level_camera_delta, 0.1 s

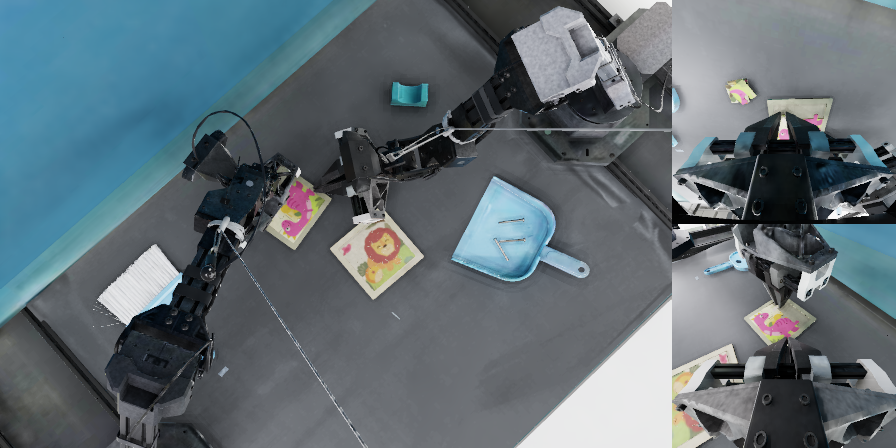R -29 1380 278, -84 52 -17, -20 -1 98, 0. L -118 1382 243, 0 100 0, 59 0 81, 6. Camera 1396, 0 99 16, 100 0 0

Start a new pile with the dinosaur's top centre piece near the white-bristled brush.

R502502500500500498500 L500484502503499499494
